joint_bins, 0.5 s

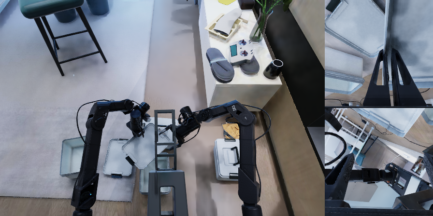R joints 58 82 -73 14 3 57, 286 -12 316, -27 80 -54, -68 -55 -48, 92. L joints -47 96 -108 55 45 16, 359 165 236, -17 11 -98, -73 -68 6, 4. Camera -119 7 1291, 53 0 -85, -3 -100 -2

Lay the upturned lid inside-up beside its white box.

147 166 56 205 56 193 254 128 128 128 128 128 128 0
